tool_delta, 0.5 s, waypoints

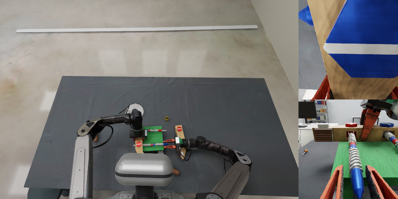R 89 1109 295, -100 0 -4, -4 0 100, 27. L -85 1101 319, 1 96 -26, 100 0 5, 46. Camera 1212, -1 87 50, 100 2 0

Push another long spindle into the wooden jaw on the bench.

R499500502500500500473 L501501502499500500456
